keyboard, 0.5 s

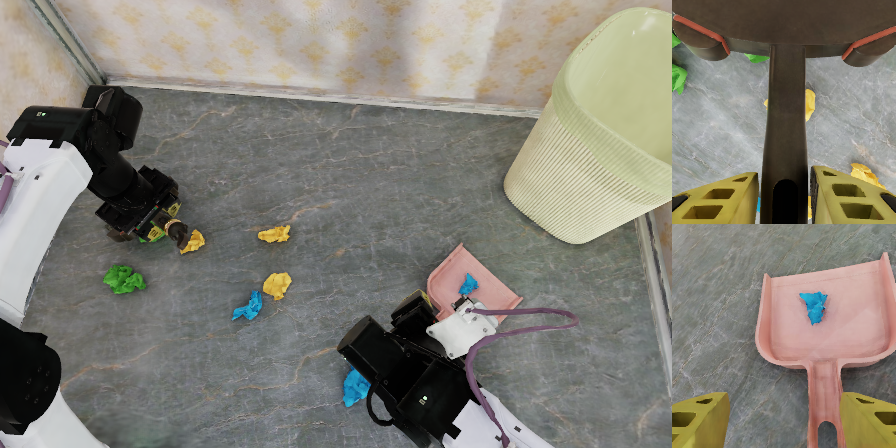R 153 659 126, 37 67 64, 68 28 -68, 52. L -276 639 272, 9 100 0, 58 -5 82, 23. Camera 757, 0 92 39, 100 0 0

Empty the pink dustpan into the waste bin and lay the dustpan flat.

L> a1 x23
